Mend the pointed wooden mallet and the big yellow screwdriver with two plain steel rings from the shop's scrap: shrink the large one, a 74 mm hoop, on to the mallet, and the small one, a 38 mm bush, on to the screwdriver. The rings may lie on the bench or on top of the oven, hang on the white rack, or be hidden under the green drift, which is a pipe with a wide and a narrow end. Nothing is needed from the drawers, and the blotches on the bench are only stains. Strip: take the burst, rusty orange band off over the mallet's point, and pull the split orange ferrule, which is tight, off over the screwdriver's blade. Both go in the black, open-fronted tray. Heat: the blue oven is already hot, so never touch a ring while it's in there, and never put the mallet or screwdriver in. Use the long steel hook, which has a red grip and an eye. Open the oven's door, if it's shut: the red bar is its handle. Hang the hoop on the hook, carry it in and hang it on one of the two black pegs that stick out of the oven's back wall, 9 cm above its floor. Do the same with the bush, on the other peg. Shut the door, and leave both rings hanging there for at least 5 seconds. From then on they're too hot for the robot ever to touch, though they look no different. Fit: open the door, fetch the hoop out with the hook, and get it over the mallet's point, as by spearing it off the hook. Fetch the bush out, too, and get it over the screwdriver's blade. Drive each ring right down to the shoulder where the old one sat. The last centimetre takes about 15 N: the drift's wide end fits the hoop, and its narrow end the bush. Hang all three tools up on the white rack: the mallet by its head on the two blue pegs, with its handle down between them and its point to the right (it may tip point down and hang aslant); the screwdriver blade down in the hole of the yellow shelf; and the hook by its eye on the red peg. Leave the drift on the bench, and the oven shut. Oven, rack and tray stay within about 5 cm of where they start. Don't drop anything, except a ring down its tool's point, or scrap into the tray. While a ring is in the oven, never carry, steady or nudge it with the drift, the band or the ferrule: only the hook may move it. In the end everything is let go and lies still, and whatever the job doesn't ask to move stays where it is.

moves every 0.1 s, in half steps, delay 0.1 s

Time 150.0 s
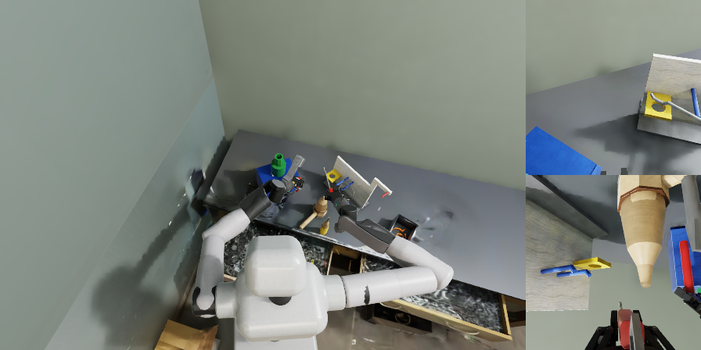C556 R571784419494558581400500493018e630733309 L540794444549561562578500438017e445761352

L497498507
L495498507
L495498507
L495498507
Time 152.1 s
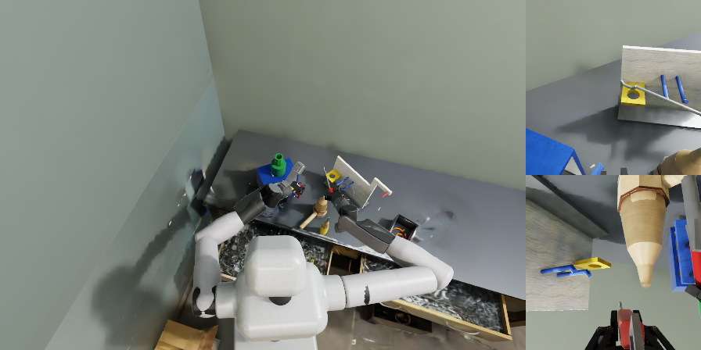C556 R571784419494558581400500493018e630733309 L541794434558561555569500428017e437762351

L494498471500510500490
L494498473500510500490e473492498
L492500473500508500490
L492500473500508500490
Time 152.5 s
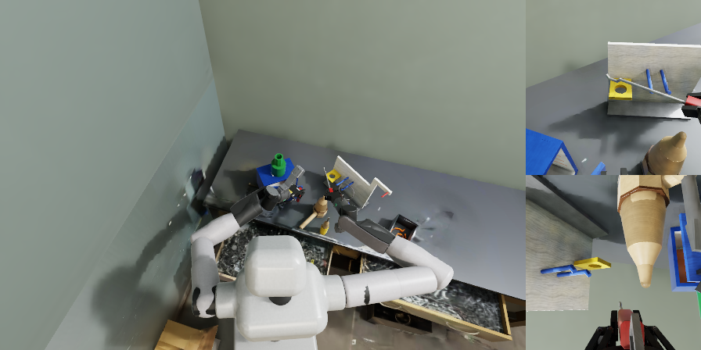C556 R571784419494558581400500493018e630733309 L540794427561560551564500423017e433762350

L492498473500510500490
L494500481500506500490
L492500481500506500490
L489500476500508500490
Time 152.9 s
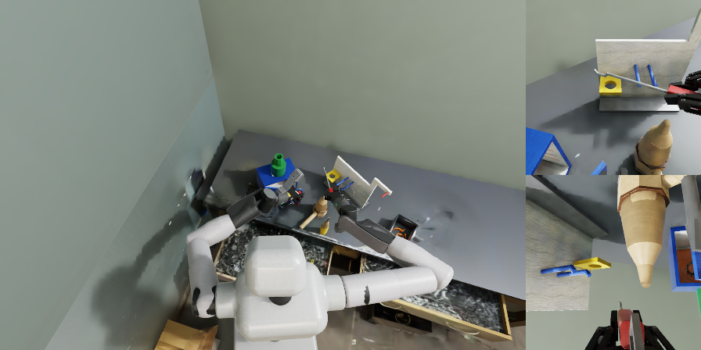C556 R571784419494558581400500493018e630733309 L539794423564560548560500420016e428761349

L486498474500508500490
L486498474500506500490
L486500474500508500490
L486500474500508500490
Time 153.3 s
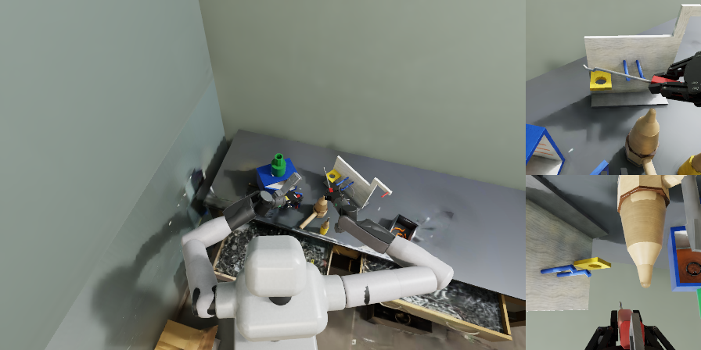C556 R571784419494558581400500493018e630733309 L537794417567560544555500416016e424761347

L484500475500508500490
L488500482
L486500484500504500490
L484500481500506500490
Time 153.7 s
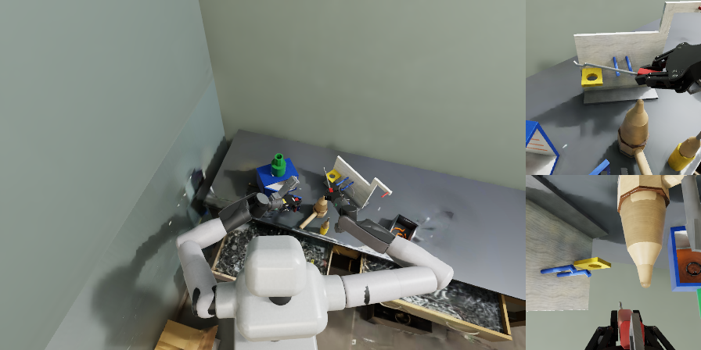C556 R571784419494558581400500493018e630733309 L535794412569560541551500414017e419760345

L481500477500506500490
L479500478500506500490
L479500478500506500490
L479500478500506500490
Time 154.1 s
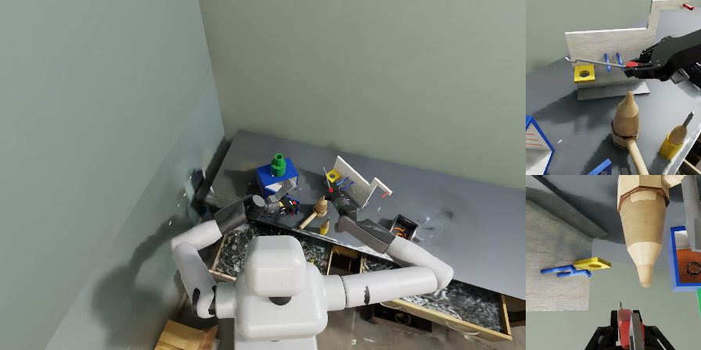C556 R571784419494558581400500493018e630733309 L532794408571560537547500411017e415759343

L479500478498506500490
L485500485
L483500487500504502490
L478500484500506500490
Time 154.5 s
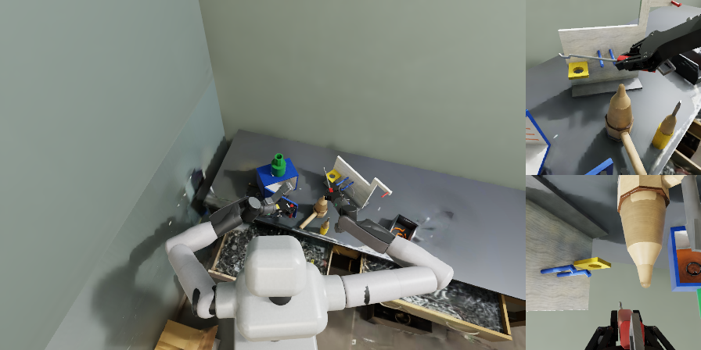C556 R571784419494558581400500493018e630733309 L529794404572560534543500410017e410758341

L476500483500506500490
L474500483500506500490
L474500483
L472500483500504502490
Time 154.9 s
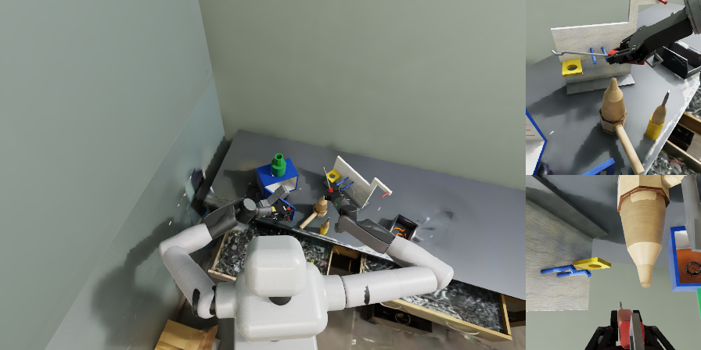C556 R571784419494558581400500493018e630733309 L525794400574560531539500408018e406756338

L474500483500506502490
L481500490
L480500492500502500490
L475500489500504500490
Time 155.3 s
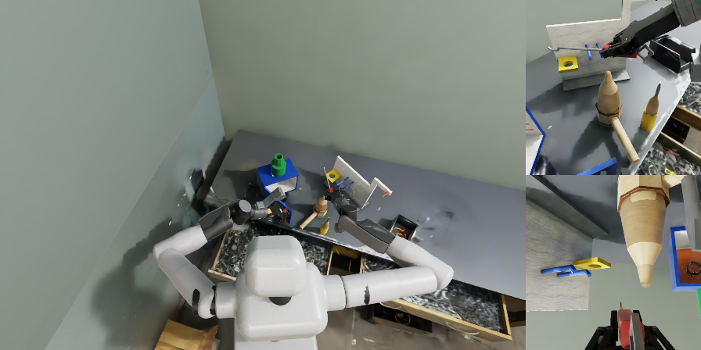C556 R571784419494558581400500493018e630733309 L521794397574560529536500407018e402754335

L471500488
L469500490498504500490
L469500490500504500490
L469500490500504502490
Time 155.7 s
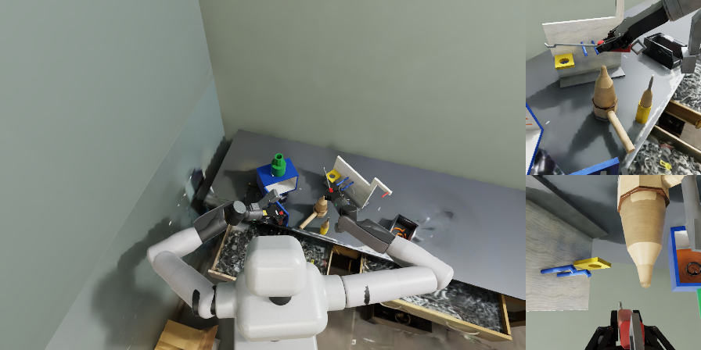C556 R571784419494558581400500493018e630733309 L516794394576560526533500406018e398752332

L472500492
L478500494500502500490
L481500496
L479500498500502500490
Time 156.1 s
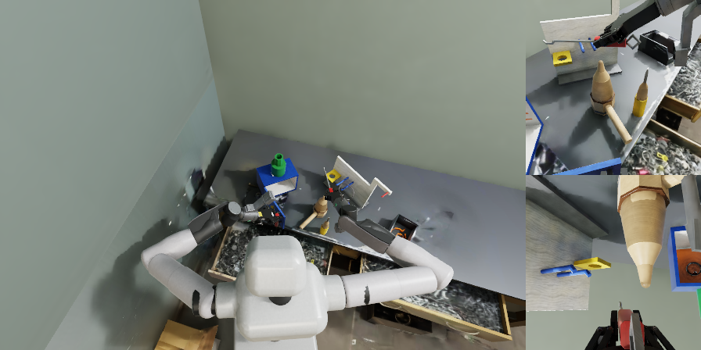C556 R571784419494558581400500493018e630733309 L511794392576560525531500405017e394750328

L479500498
L479500498
L480500500500502502490
L482500500
